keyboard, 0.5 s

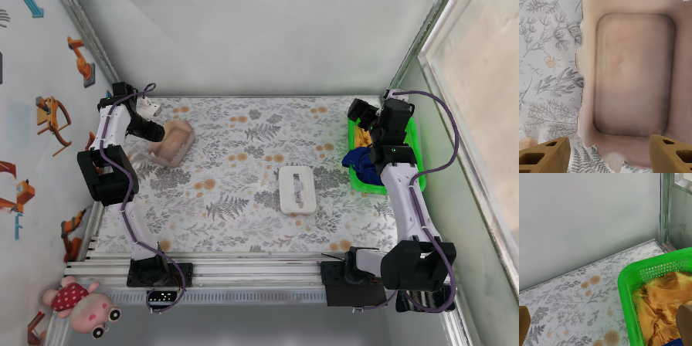R 338 636 573, 14 36 92, 93 26 -25, 93. L -385 829 628, 9 94 32, 95 2 -33, 51. Camera 952, 0 87 49, 100 -1 0

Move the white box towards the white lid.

L> a14 f1 w5 e1 x1
